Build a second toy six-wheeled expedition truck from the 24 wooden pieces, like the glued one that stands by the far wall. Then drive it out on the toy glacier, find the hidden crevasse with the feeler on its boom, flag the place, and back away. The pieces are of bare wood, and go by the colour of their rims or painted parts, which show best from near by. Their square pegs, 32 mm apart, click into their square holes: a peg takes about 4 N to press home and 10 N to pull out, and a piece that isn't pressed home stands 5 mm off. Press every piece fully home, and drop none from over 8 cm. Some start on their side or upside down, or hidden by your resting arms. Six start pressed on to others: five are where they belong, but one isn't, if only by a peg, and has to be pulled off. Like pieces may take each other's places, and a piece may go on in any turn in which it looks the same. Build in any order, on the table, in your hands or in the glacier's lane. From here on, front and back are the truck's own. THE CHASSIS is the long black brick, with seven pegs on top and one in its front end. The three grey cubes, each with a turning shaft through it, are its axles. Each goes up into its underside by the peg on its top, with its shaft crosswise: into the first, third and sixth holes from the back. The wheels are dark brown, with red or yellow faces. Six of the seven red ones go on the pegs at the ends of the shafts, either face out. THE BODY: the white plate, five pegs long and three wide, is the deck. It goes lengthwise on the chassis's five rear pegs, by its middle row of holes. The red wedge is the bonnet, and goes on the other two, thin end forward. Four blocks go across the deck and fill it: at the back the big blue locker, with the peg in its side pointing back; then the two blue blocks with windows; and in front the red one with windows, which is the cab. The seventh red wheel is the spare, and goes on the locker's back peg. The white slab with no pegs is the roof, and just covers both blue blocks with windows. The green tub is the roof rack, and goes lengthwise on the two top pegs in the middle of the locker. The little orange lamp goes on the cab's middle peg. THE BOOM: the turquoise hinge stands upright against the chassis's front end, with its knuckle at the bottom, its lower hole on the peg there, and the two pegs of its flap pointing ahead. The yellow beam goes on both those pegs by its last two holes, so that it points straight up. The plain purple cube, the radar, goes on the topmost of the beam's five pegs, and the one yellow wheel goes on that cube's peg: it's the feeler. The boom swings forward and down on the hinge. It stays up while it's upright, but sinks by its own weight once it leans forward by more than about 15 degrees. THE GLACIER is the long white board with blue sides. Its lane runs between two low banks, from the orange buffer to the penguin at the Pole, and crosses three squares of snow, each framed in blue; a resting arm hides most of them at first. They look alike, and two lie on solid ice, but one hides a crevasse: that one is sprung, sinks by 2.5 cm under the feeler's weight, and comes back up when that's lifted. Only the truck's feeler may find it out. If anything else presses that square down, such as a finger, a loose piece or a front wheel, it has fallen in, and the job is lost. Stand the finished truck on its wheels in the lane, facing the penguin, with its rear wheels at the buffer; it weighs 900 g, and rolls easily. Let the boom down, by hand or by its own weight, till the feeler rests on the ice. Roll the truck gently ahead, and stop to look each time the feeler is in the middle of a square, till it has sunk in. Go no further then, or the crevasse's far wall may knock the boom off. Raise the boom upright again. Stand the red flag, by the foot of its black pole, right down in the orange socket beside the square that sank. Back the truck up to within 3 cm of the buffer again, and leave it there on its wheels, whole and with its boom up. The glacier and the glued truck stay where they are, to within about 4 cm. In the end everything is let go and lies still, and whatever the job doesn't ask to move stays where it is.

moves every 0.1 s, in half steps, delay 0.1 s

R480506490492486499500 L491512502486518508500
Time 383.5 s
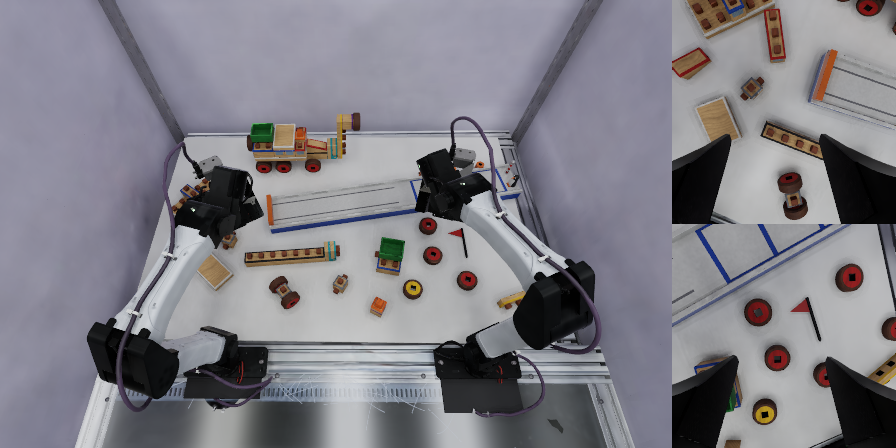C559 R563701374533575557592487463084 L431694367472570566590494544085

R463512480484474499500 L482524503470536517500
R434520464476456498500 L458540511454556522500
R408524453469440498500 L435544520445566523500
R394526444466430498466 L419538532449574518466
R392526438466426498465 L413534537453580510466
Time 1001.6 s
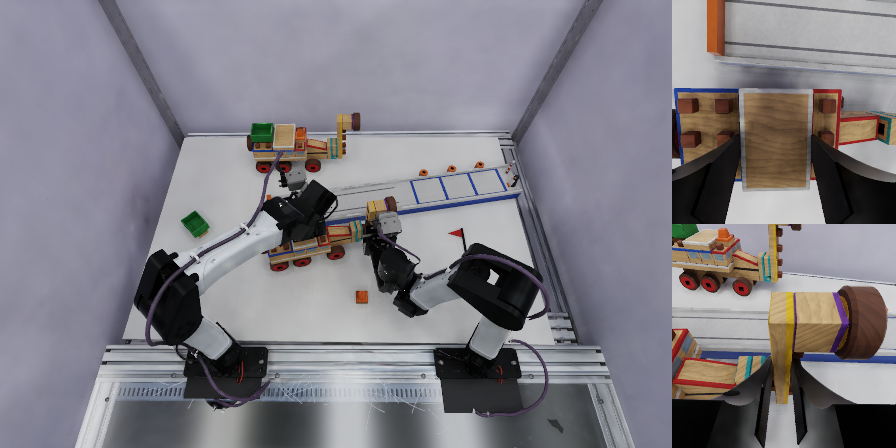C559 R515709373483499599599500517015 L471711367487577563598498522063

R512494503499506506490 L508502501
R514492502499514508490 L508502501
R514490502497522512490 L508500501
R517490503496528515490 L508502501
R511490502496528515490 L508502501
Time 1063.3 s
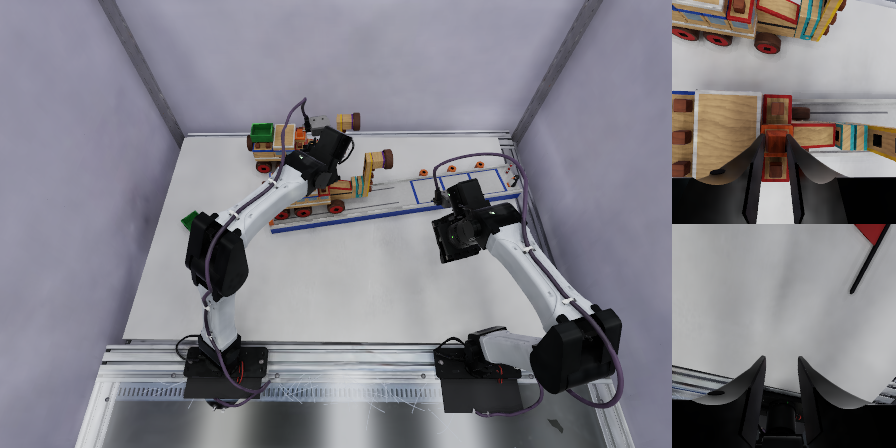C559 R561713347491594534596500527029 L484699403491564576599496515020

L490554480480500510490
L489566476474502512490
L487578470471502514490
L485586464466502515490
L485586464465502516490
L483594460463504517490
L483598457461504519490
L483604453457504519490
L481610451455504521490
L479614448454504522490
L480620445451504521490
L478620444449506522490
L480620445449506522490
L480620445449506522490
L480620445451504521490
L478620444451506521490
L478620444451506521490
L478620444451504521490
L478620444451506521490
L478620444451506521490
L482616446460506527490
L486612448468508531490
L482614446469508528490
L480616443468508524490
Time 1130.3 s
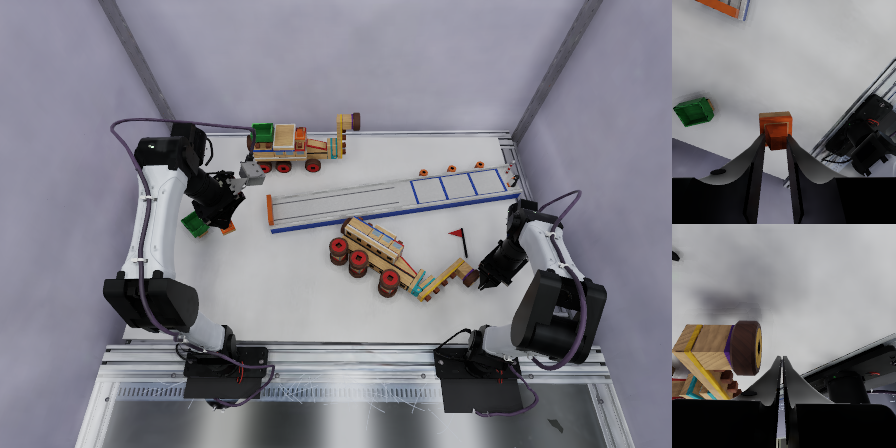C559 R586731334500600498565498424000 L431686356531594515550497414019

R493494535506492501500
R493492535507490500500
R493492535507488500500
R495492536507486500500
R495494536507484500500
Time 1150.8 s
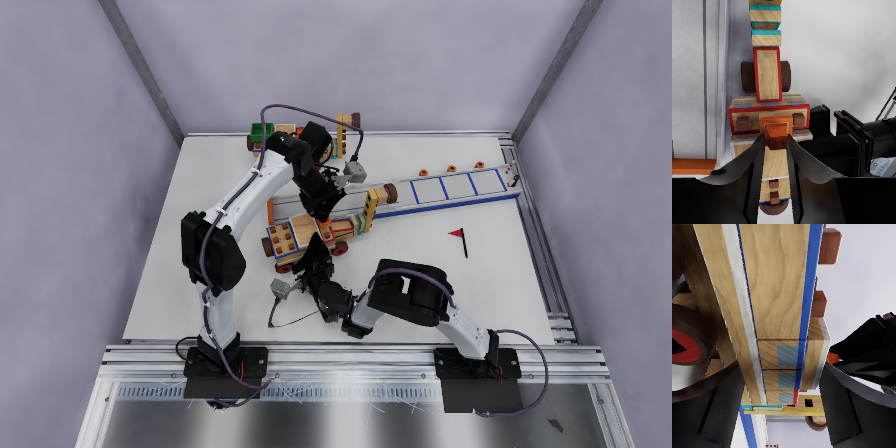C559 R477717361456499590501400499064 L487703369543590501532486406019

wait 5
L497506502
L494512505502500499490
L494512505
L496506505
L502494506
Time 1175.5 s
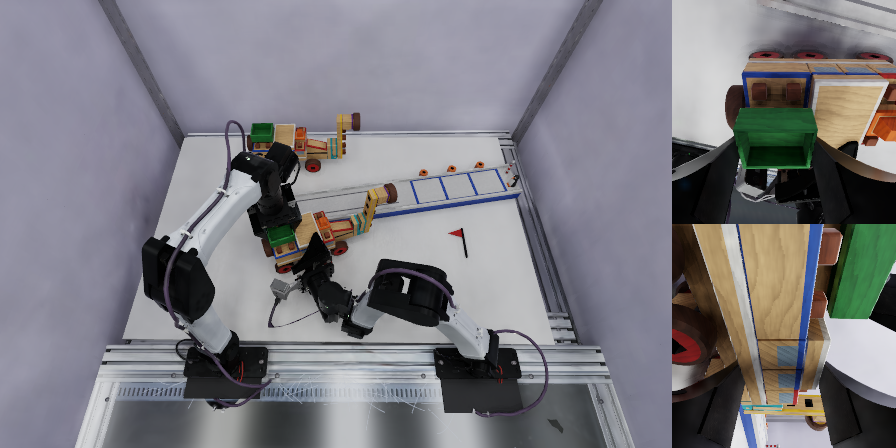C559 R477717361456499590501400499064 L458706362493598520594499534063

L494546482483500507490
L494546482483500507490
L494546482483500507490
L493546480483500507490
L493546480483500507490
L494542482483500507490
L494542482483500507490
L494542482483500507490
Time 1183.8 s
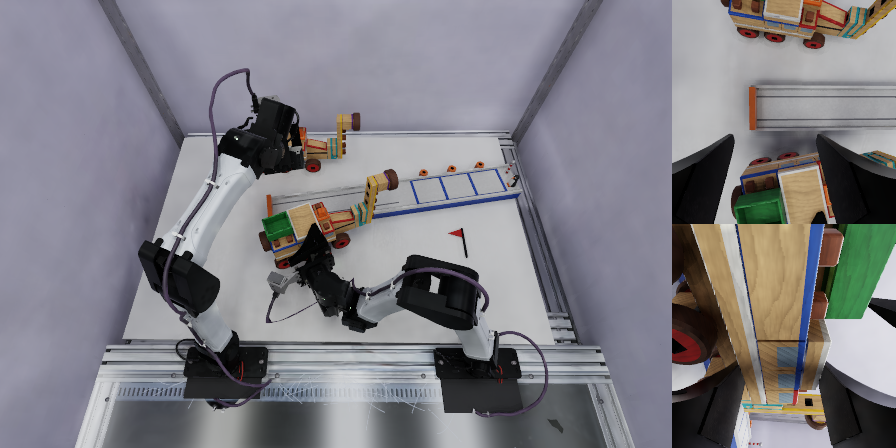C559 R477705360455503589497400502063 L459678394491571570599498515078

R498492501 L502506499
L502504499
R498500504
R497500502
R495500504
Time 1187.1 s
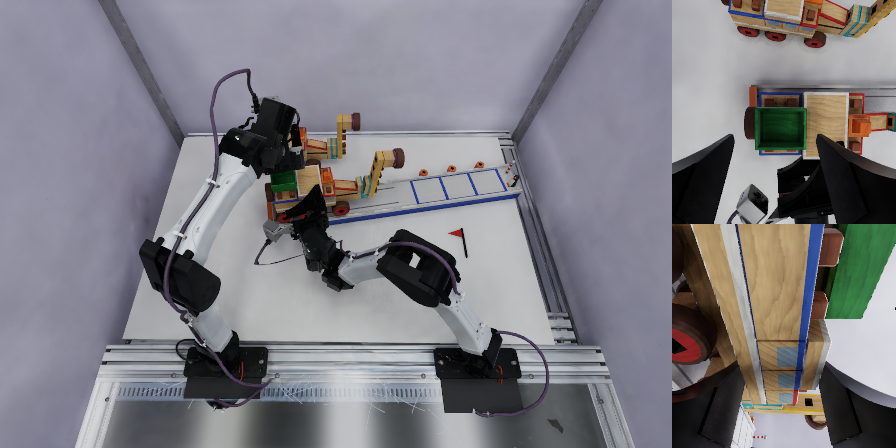C559 R478704390475499597501400499063 L459679394490571570599498516078

R487498522
R487496522
R490494520
R494490515
R497488512
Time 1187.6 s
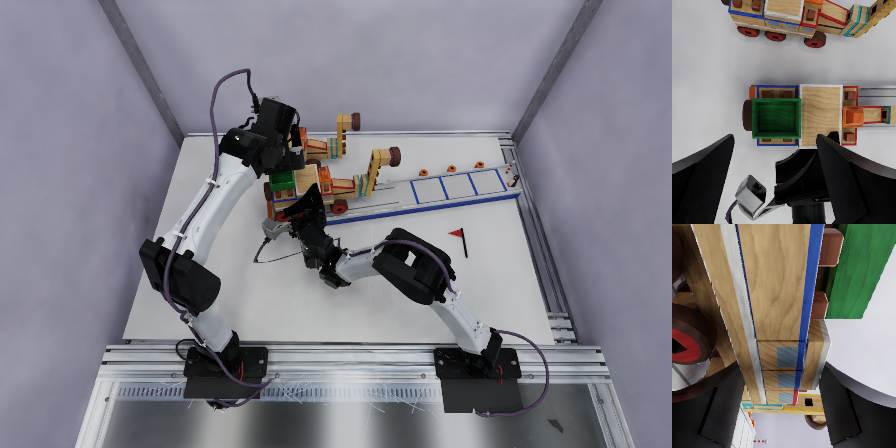C559 R476707392475500597500400500063 L459679394490571570599498516078

R497484510
R497484510
R497484510
R499484508
R499488506
R500492503
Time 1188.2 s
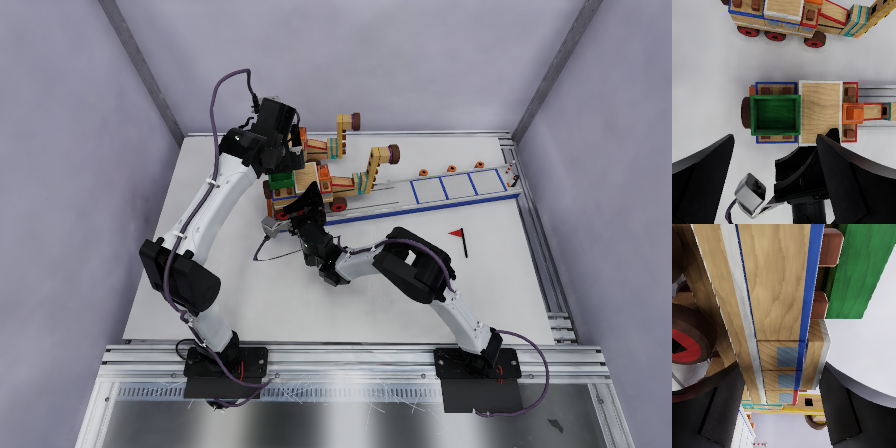C559 R476706394474499597501400500063 L459679394490571570599498515078

R499494498
R499494498
R499494498
R499494498
R500494497
R500494497
R500494497
R500494497
R500500500
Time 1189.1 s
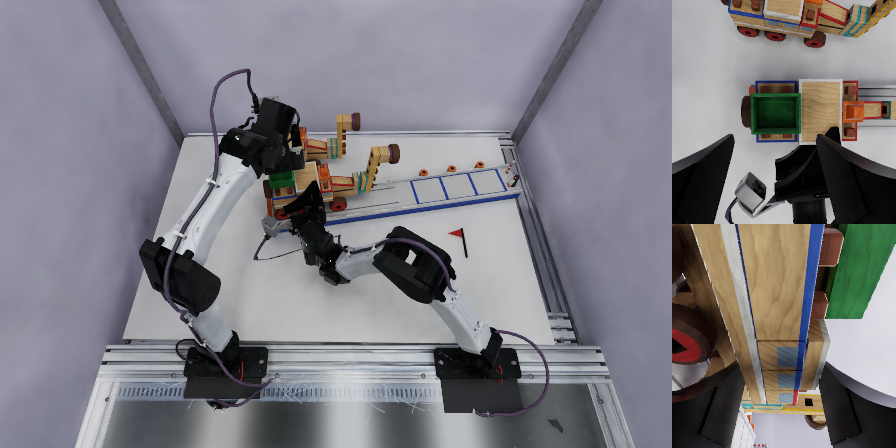C559 R476706394474500596501400500063 L459679394490571570599498515078

R500504503
R500510503
R500516503501502502490
R498522501
R498528501
R501534502
R501536502
R503528500
R502520499
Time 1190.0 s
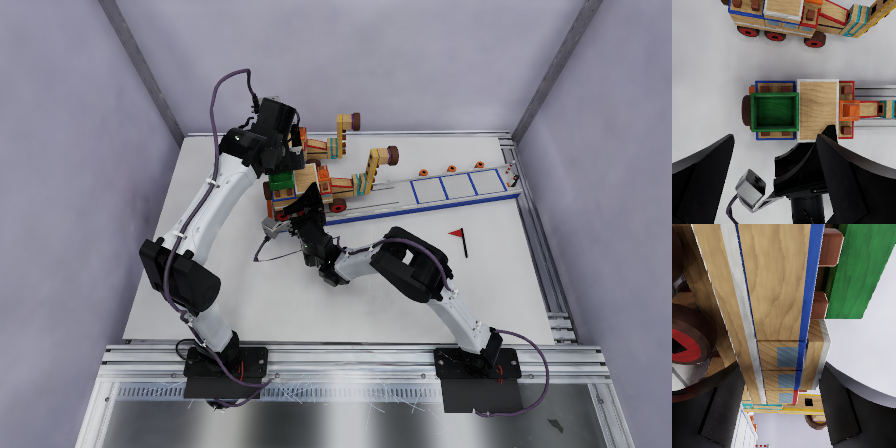C559 R476709394474500596501400500063 L459679394490571570599498515078

R502514499
R503514500
R503514500
R503514500
R503514500
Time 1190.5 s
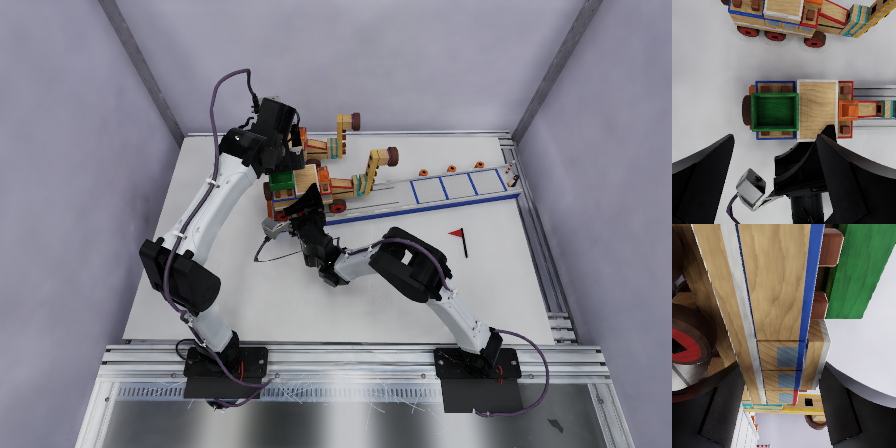C559 R476709394474499596501400500063 L459679394490571570599498515078

R503512500
R503512500
R502512499
R502512499
R502510499
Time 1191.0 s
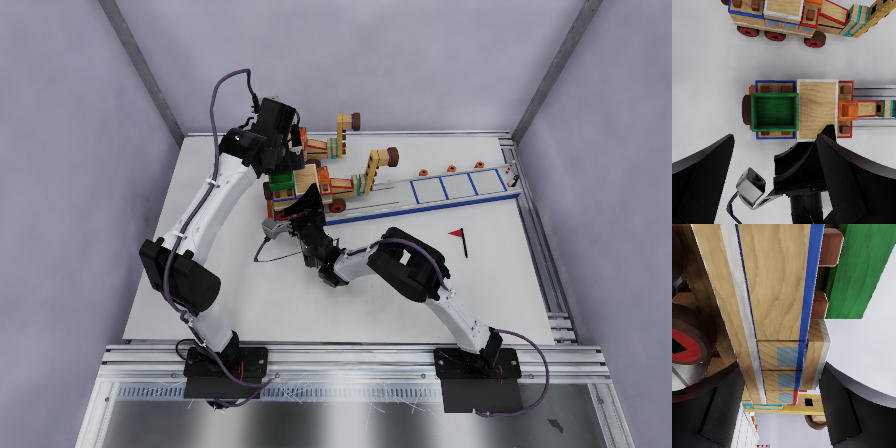C559 R476709394474498597502400498063 L459679394490571570599498515078

R502510499
R502512499
R502510499
R502514499 L499520508
R500520500 L497542517
R500518500 L495564526
R500518500 L491576529
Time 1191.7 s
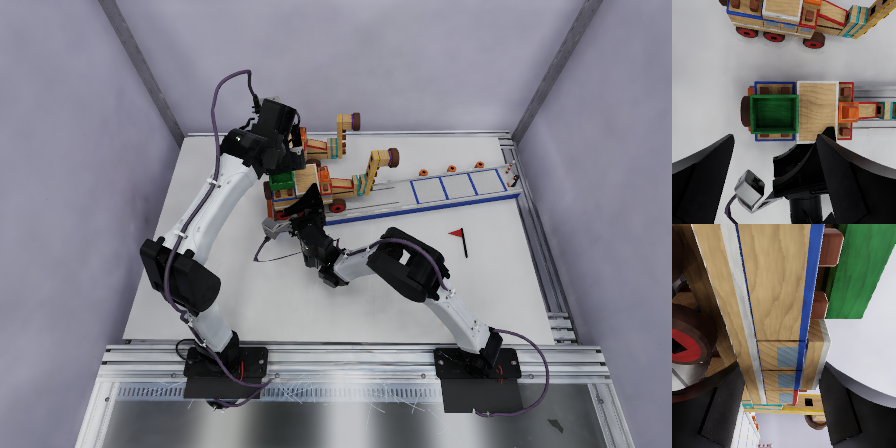C559 R476709394474497597503400497063 L459681395491571570599498515078

R500520500 L491558529
R500520500 L496546528
R500520500 L498542524
R499520498 L497546520
R500520500 L495540514
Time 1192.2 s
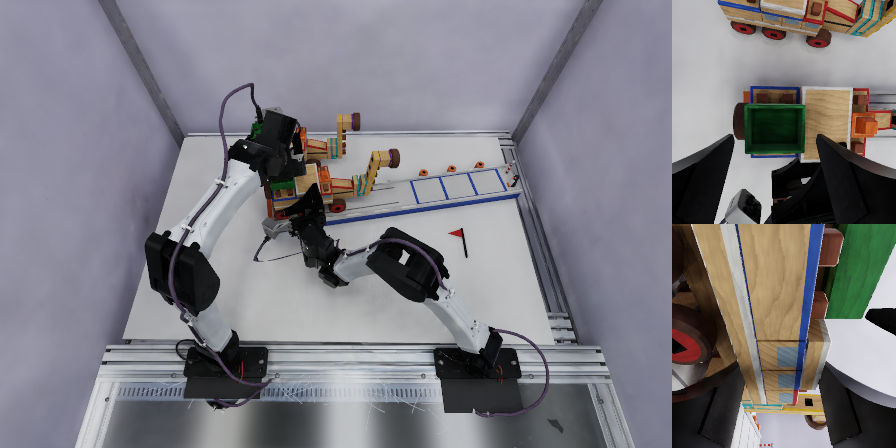C559 R476709394475496597504400497063 L459690398491572569599497516078

R500518500 L495534514
R500518500 L495532514
R500518500 L494536512
R500518500 L493540510
R500518500 L492542509
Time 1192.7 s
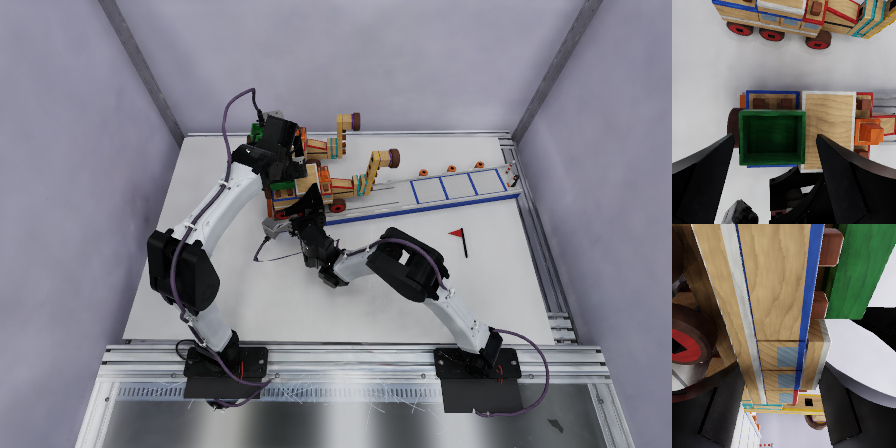C559 R476709394475496597504400497063 L459693399491571570599496516078

R500518500 L493540508
R500518500 L492532506
R500518500 L494526505
R500516500 L492524503
R499516498 L492524503
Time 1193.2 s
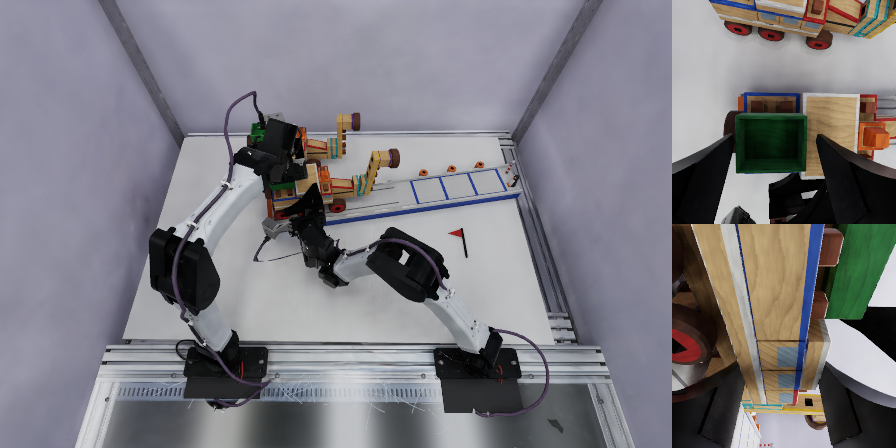C559 R476709394475496597504400497063 L459695400491570571599496516078

R500516500 L491526502
R500516500 L491522502
R502516499 L496514501
R500516500 L500504503
R500516500
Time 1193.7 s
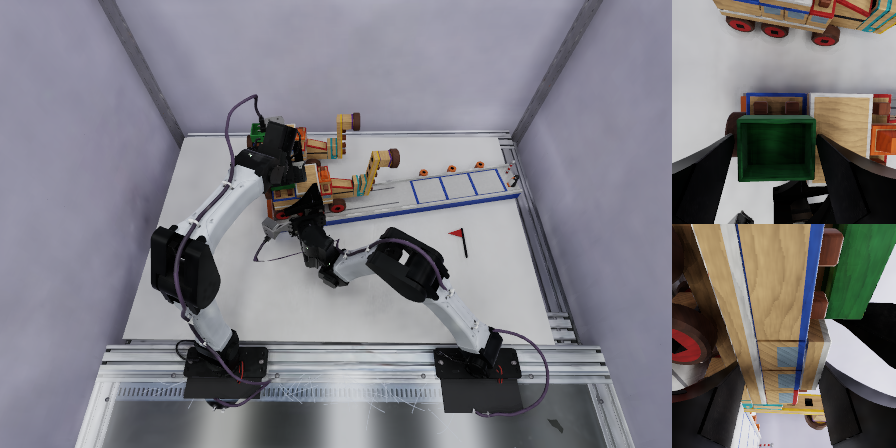C559 R476709394475496597503400497063 L458699400490571569599498516078

R502516499
R500514500
R500514500
R502508499
R500504497 L502498499
R500498497495500496490 L500498500
R502494499493500498490 L502496499
R502494499493500498490 L502496499500498500489
R503494498 L502496499500498500489
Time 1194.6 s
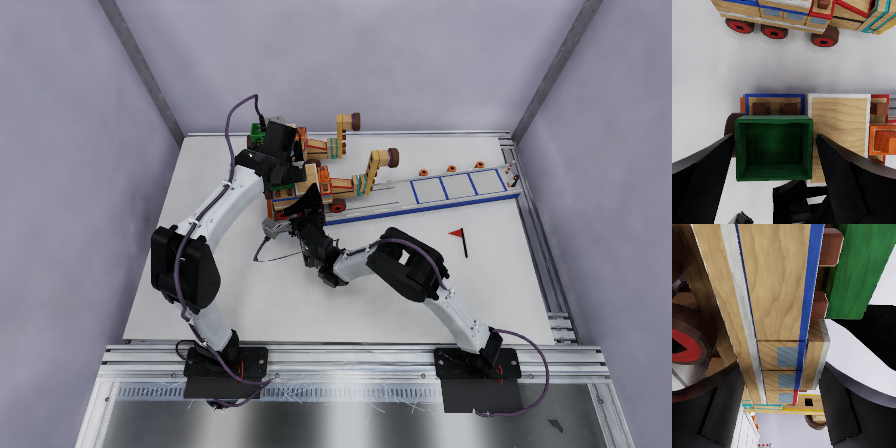C559 R476709394475497597502400498063 L458699400491571570599498515077

R503494498 L500496500500498500491
R503494498 L500496500
R503494498 L502496499
R503494498 L502496499
R503494498496500501514 L502496499
R504494499496500501507 L499494498
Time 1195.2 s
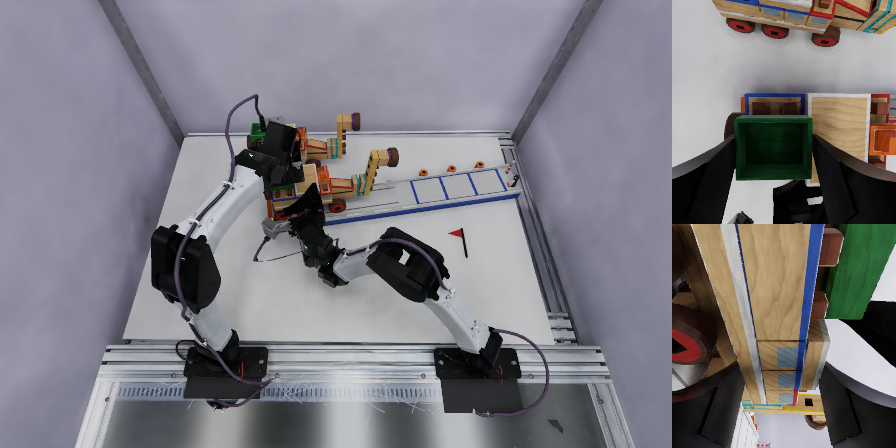C559 R476709395475498597502400498063 L458699400490571569599498516068

R504494499496500501506 L498494501
R505486496 L498492501
R505488496500500490500 L498494501
R505490496500500490500
R506490498501500492500
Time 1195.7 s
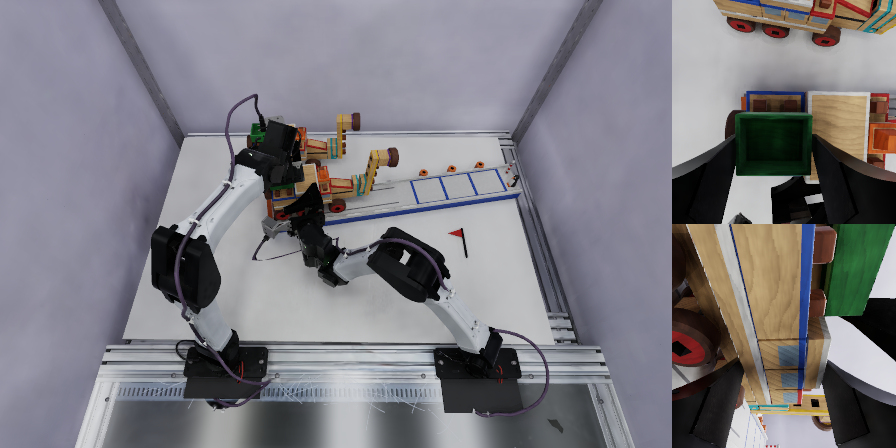C559 R475710395474499597506400500070 L458698400490571569599498516068

R505490496502500493509
R503490498504500495509
R502488499503500498507
R500480500
R500480500
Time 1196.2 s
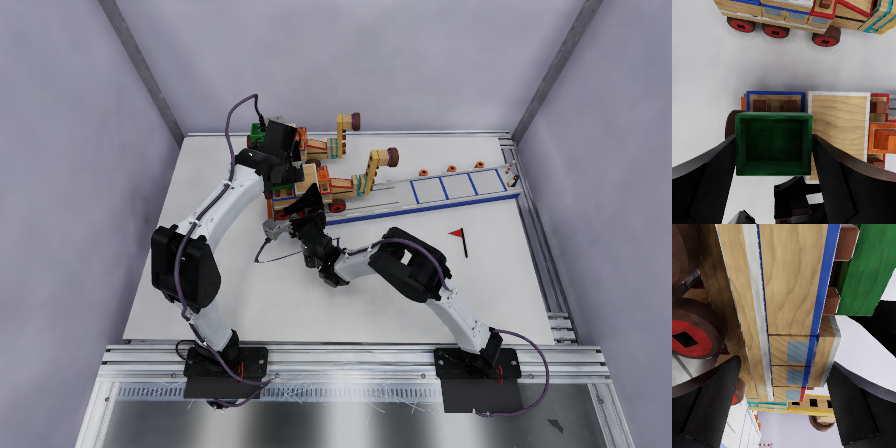C559 R476711394474502597501400502079 L458698400490571569599498516068

R500482500505500504500
R500482500504500505500
R500486500504500505500
R500488500
R500492500
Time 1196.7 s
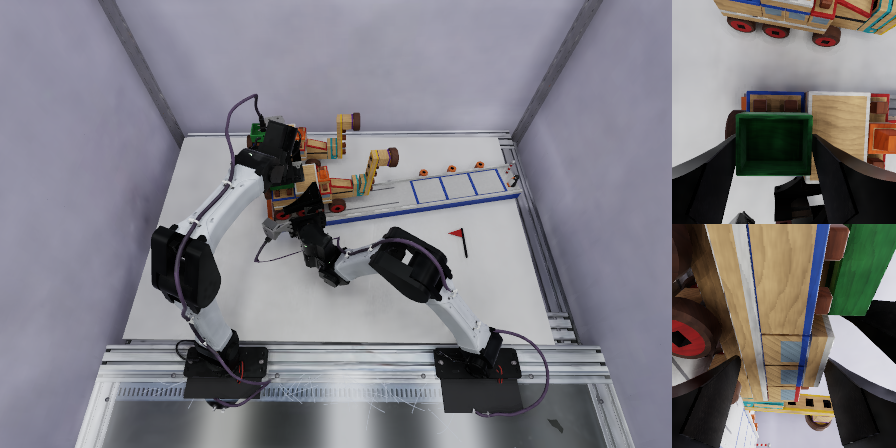C559 R476709394474501597500400501079 L458698400490571569599498516068

R500496500
hold
hold
hold
hold
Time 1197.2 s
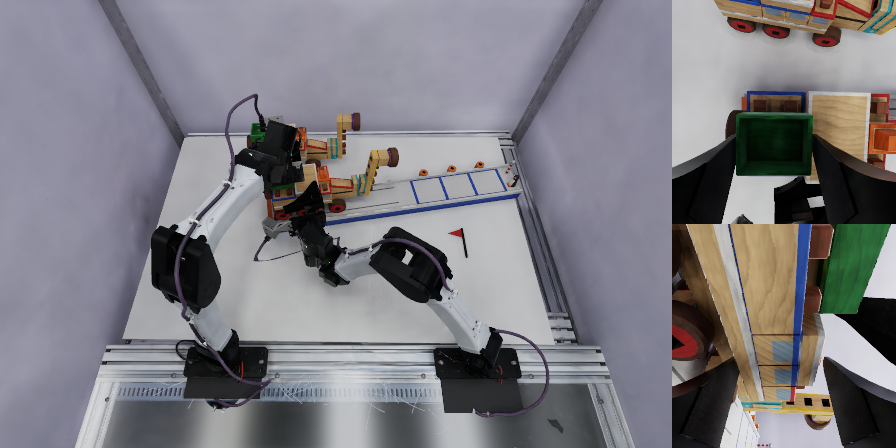C559 R476708394474499597502400500079 L457698400490571569599498516068

hold
R506500485501502502500
R513498470501504504500
R523502443499504506500
R525502419499504506500
R522500409493502518500
R521500410485502531500
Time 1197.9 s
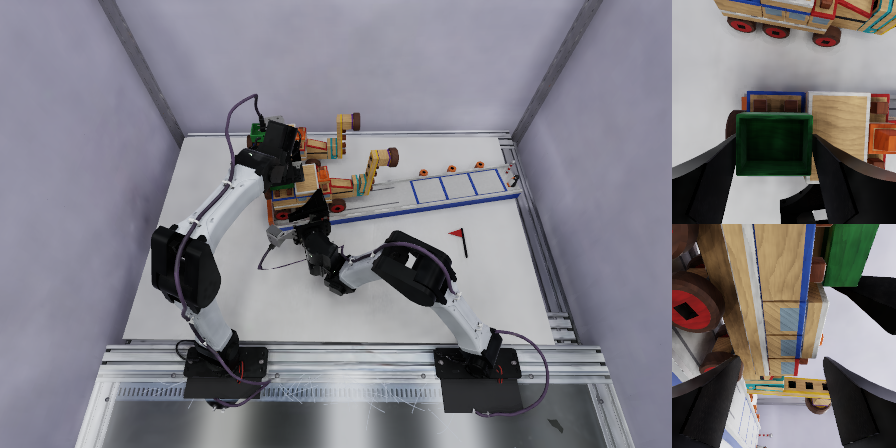C559 R480710387475500597502400500079 L457698400490571569599498516067

R530490443476504555460
R540484473468506574460
R545482504461508586460
R547486520457510589460
R551494535455512588463
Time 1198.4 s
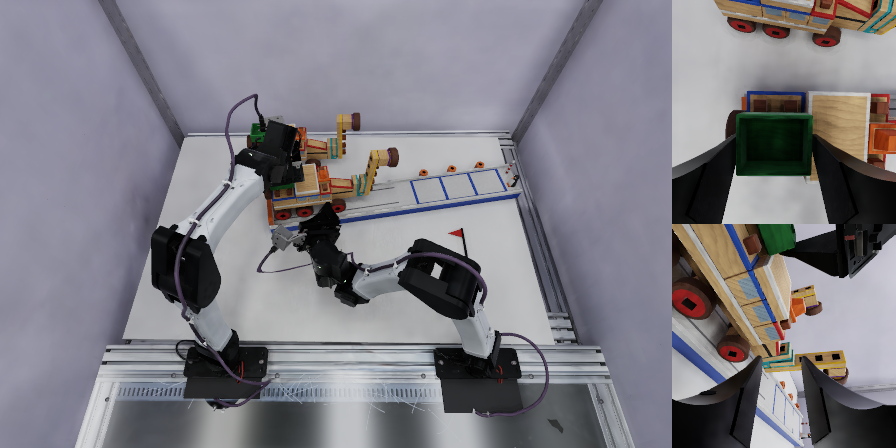C559 R485701377475501597539408511028 L457698400490571569599498516067

R551504539454510586481
R547506537454510586500
R543504535455510588500
R542498536457510589500
R540490537459512590500
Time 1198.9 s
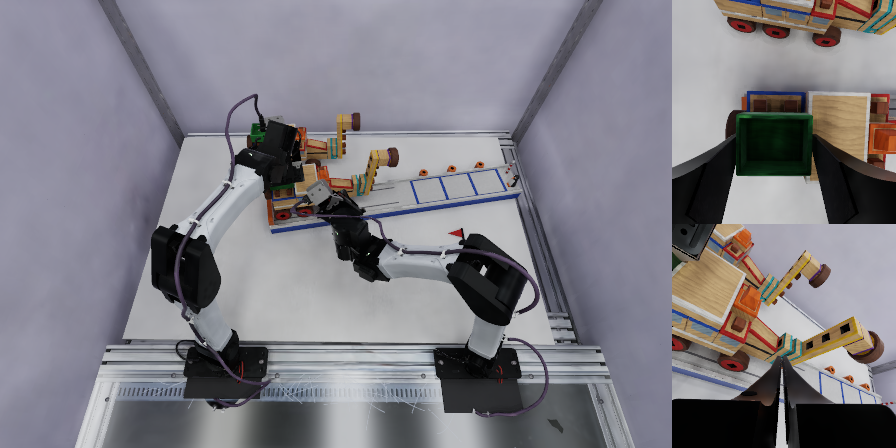C559 R497693385482509598582447520000 L457698400490571569599498516067

R535478544466512585500
R533468548471512579500
R516484558482508556500
R504504566489504536500
R491532569492500516500
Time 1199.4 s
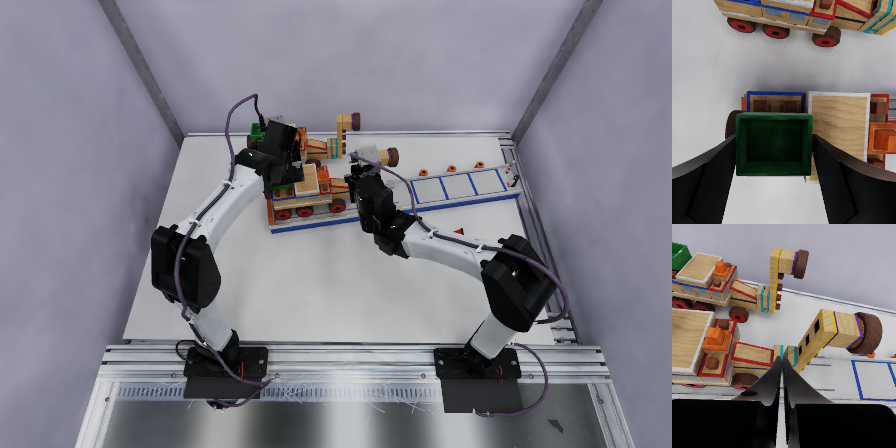C559 R508685395486513598599493515000 L458698400490571569599498516067

R484558572490500503500
R480558554490498497500
R483540535493498498500
R484516519
R486506515
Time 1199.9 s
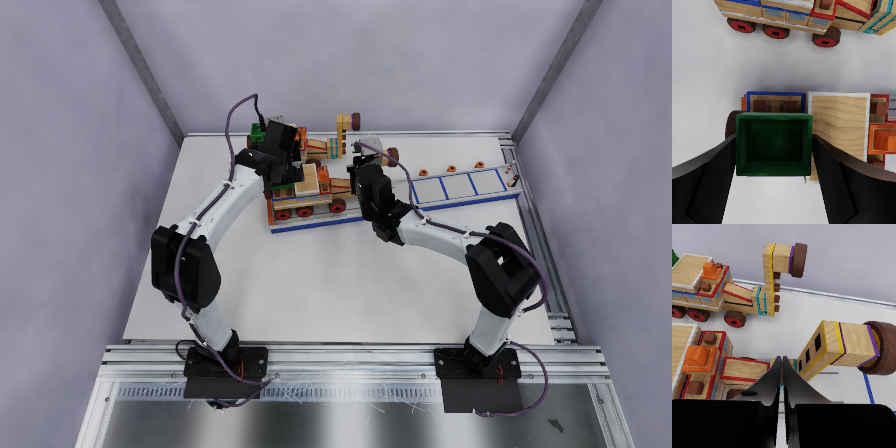C559 R508691403486517598599497514000 L458698400490571569599498516067

R488506514
R488508514
R490510513
R494516509
R498514504
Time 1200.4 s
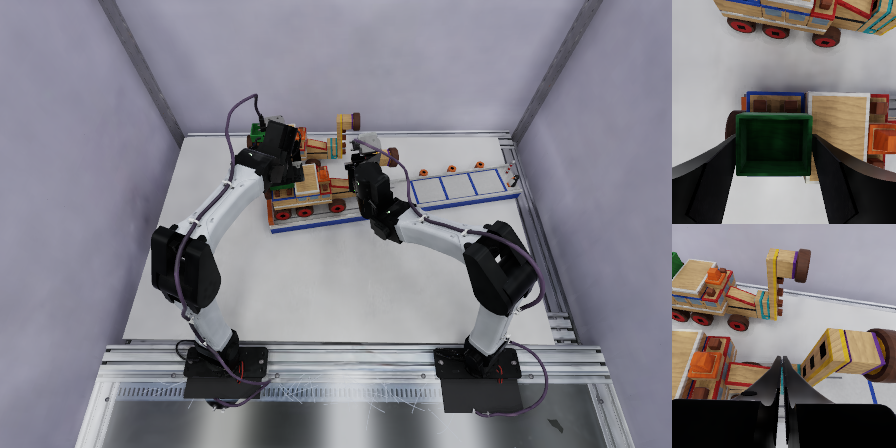C559 R506691404486517598599497515000 L458698400490571569599498516067

R501506502
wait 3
R514500502
R528504504
R542506506
R550510503
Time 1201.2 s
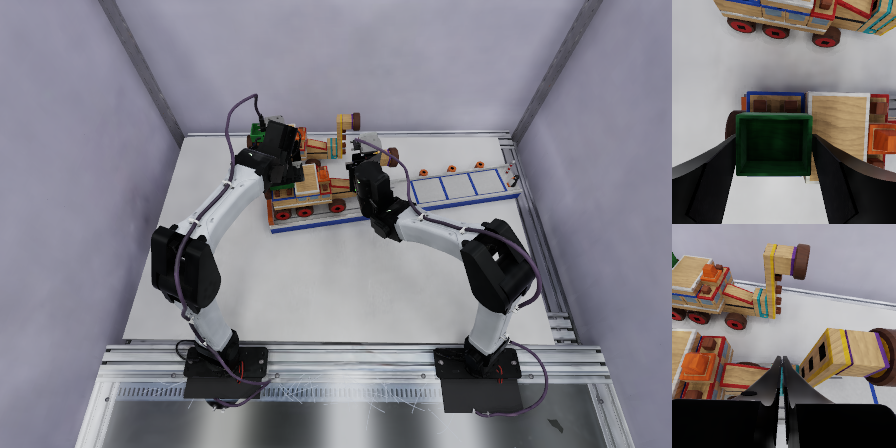C559 R508692406486517598599498514000 L458698400490571569599498516067

R552514494
R553508491
R552496489
R551492492
R550496493
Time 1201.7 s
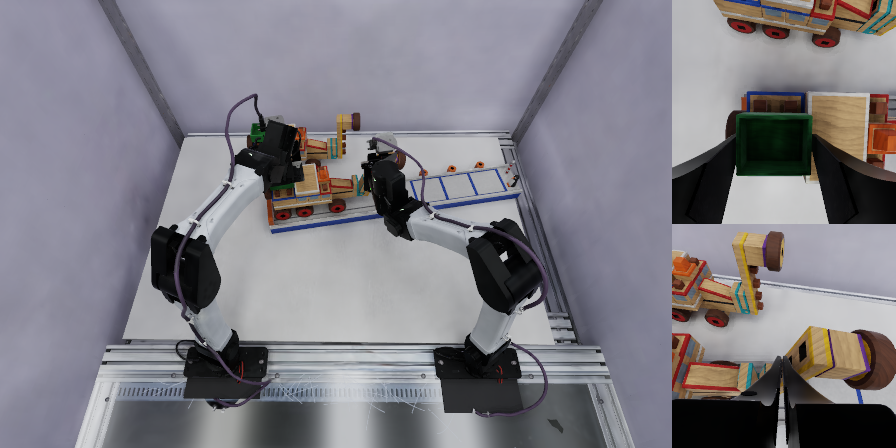C559 R518696408487519597599499513000 L458698400490571569599498516067

R546500491503496498500
R537496465502498496500
R529488439499498496500
R521472415
R516462401
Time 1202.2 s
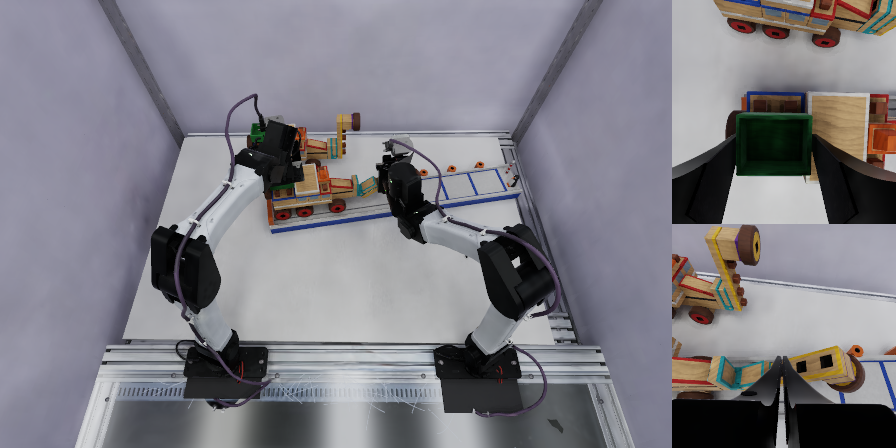C559 R526696406488519598599499512000 L458698400490571569599498516067

R527482408498496494500
R544514422491498492500
R583560451483502487500
R605590467479504485500
R628612478475508486500
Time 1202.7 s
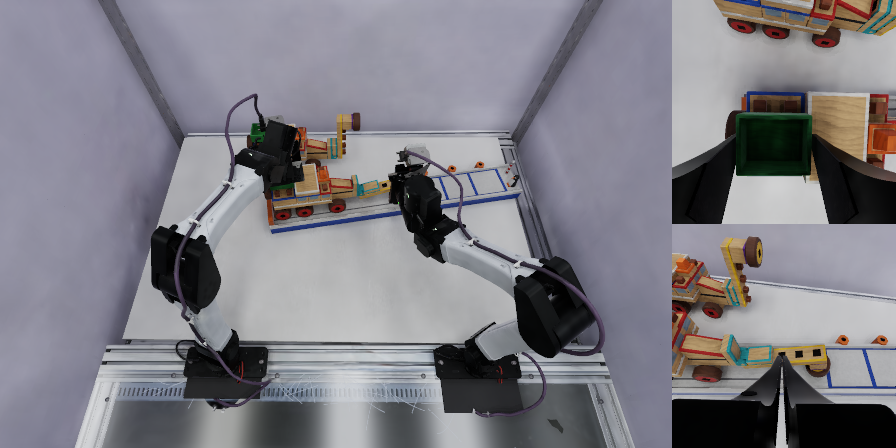C559 R533690394487517598599500513000 L458698400490571569599498516067

R629616479474506489500
R623610474477504492500
R619604469478504494500
R613596461480504497500
R606588459484504499500
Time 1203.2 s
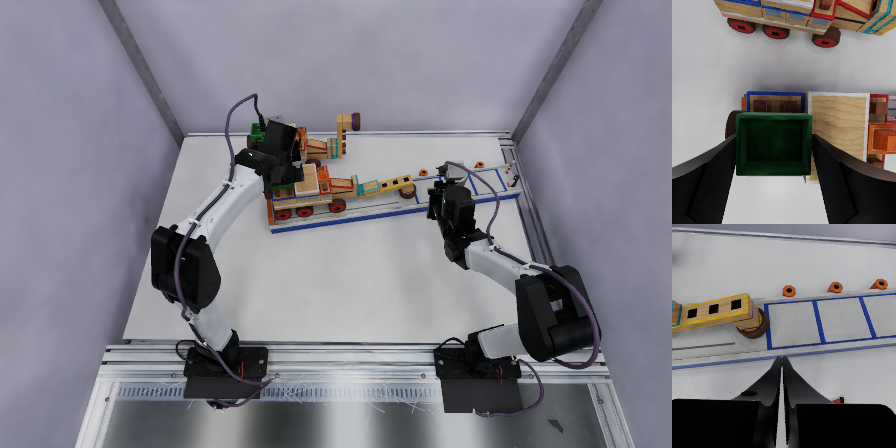C559 R561711392500534594600498501000 L458698400490571569599498516067

R586572459487504500500
R569562459490504500500
R531538472494500499500
R509524478
R496514485498494497500
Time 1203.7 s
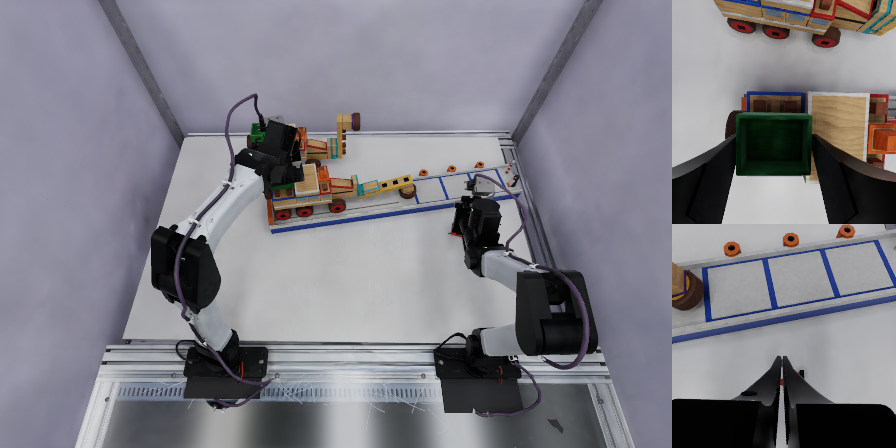C559 R578722387506541591600500493000 L458698400490571569599498516067

R494514485498494497500
R495516484496496495500
R498516484496496495500
R496514485
R498506491
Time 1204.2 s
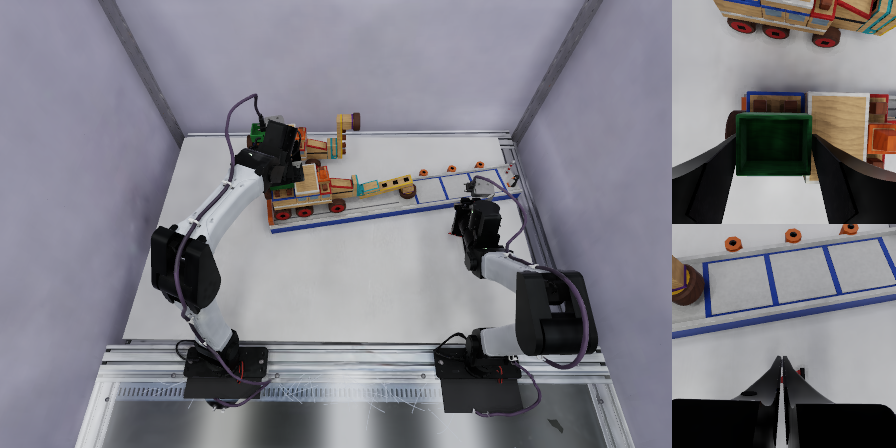C559 R578724386505542591600499495000 L458698400490571569599498516067

R498498497
R500494500
R500496500
hold
hold
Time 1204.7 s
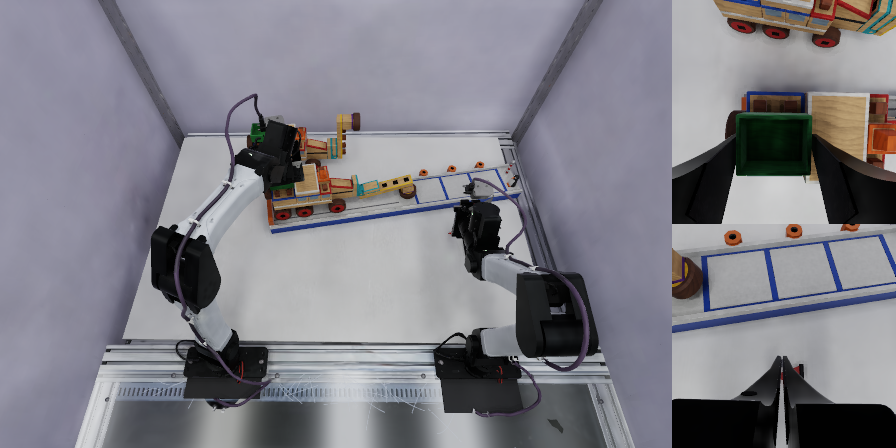C559 R578724385505542591600498496000 L458698400490571569599498516067

hold
L514500502
L525500504
L538502507
L552502509
L564504512
L570506513
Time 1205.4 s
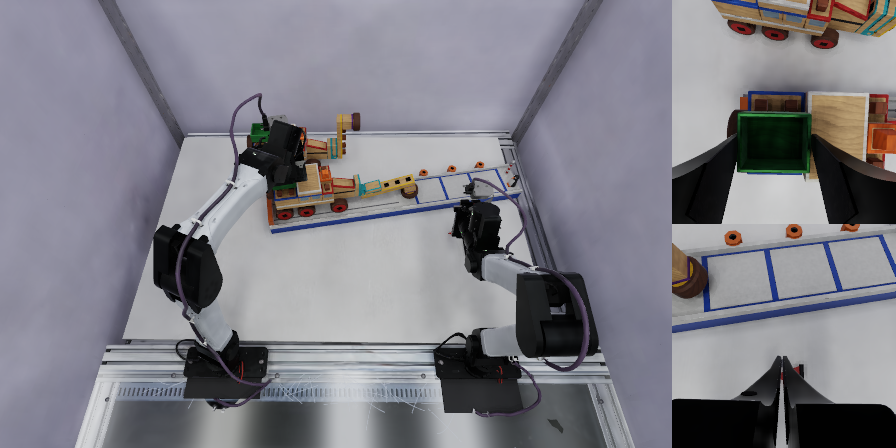C559 R578724385505542591600498496000 L460697401488570570599500517067

L551510512
L540512510
L532514509
L529514509496496501500
L529516509
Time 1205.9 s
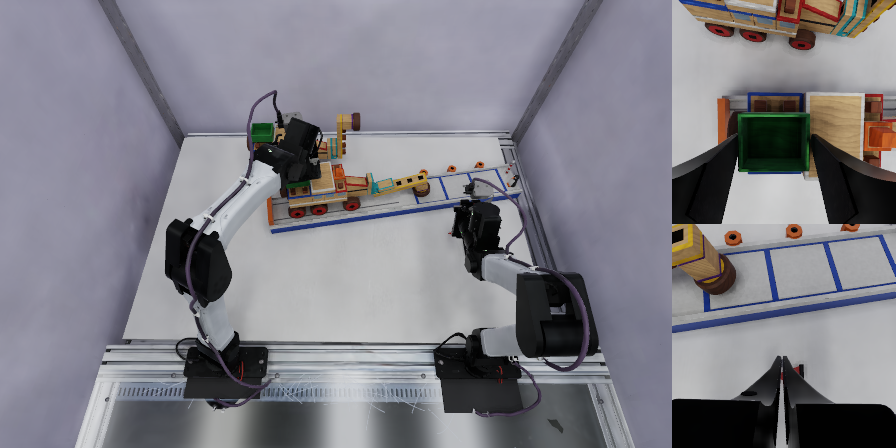C559 R578724385505542591600498496000 L468697402490570571599498516067

L533514508
L533516508
L530516507
L528516507
L521518505496498501500
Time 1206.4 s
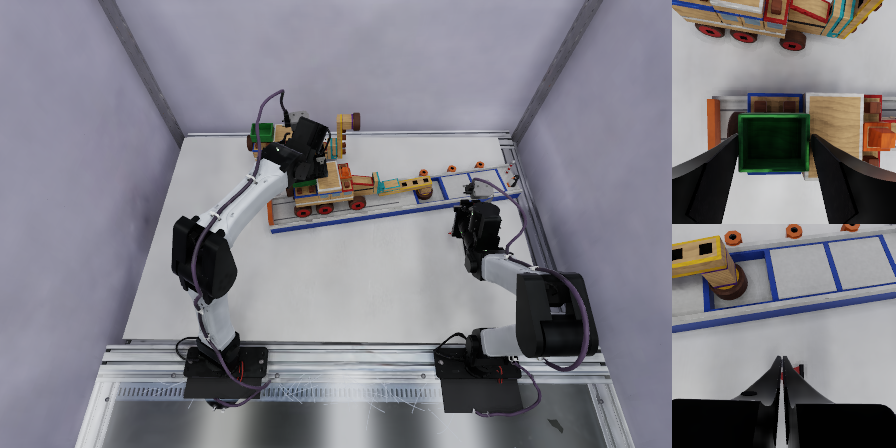C559 R578724385505542591600498496000 L473696403491569572599497515067

L512518503494498502500
L510518503494498502500
L505518504494496502500
L505518504494496502500
L505520504494498502500
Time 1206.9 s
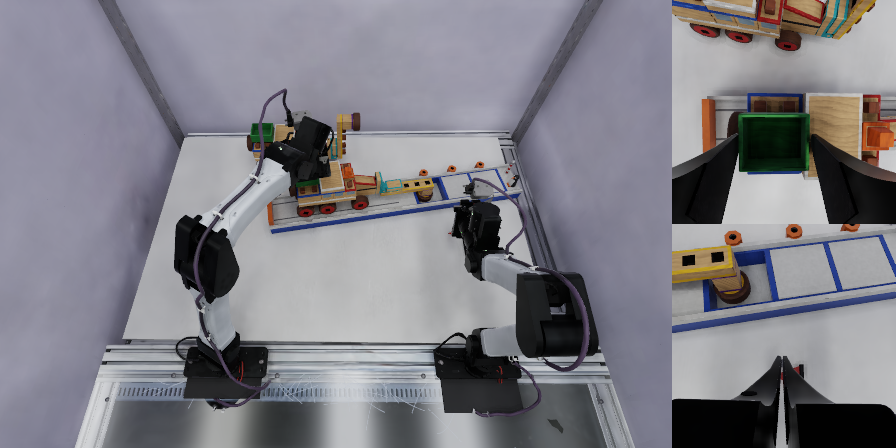C559 R578724385505542591600498496000 L474696403491569572599496516067

L505518504494498502500
L506514501
L506506498
L506500498
L506498498
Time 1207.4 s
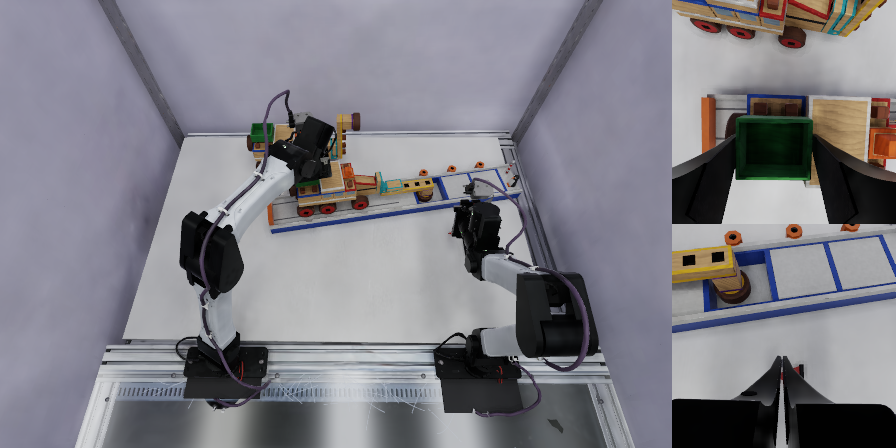C559 R578724385505542591600498496000 L474699404488571570598499518067

L506498498
L506498498
L504498499
hold
hold
hold
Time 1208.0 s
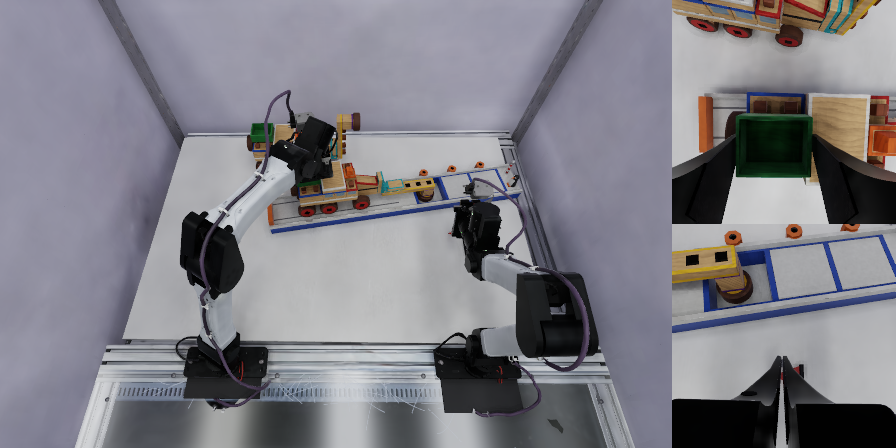C559 R578724385505542591600498496000 L475699403490571570599498517067

L496500501
L496500501
L496500501
L496500501
R487506500493510525500
R473514497486518548500
R458512504478528571540
R447502512475534583540
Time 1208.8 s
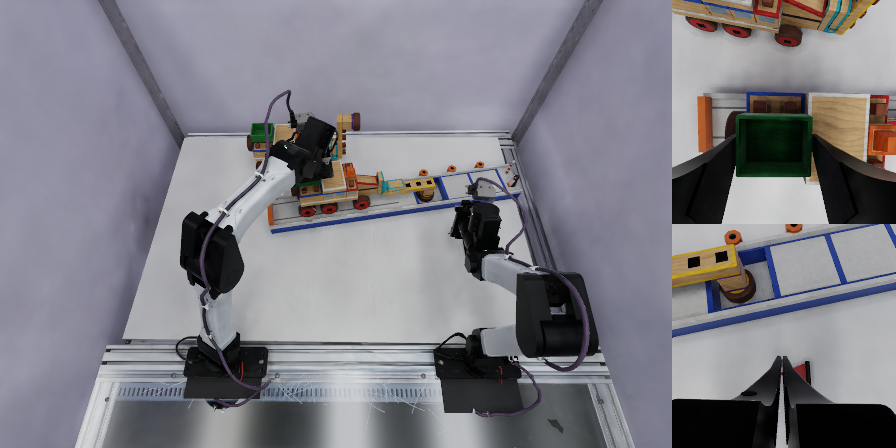C559 R577725384504545589599508491003 L475698403490571570599498517067

R437486526473542592540
R433482527470546597514
R433484524465550598510
R437484522464554596500
R438484524463556595500
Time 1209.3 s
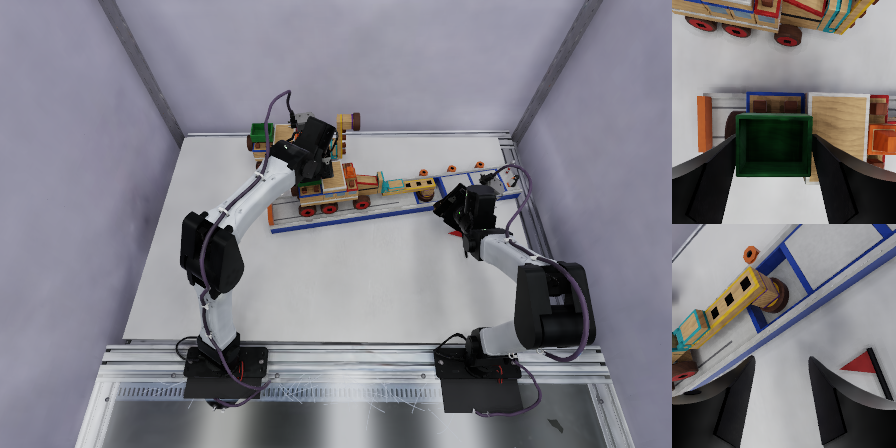C559 R567721390499556583577553465050 L475699403490571569599498517067

R437482526462558593500
R442482536464556586500
R445480543467556579500
R455496551475542561500
R463510555482530543500
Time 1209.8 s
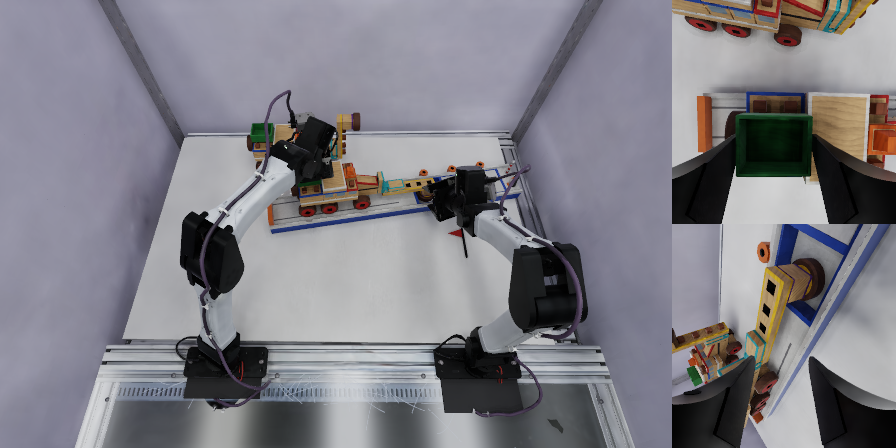C559 R557717398493566574528573438050 L475699403490571569599498517067

R476530548487516522500
R481538541490508510500
R485518531495502504500
R488498524
R490482520
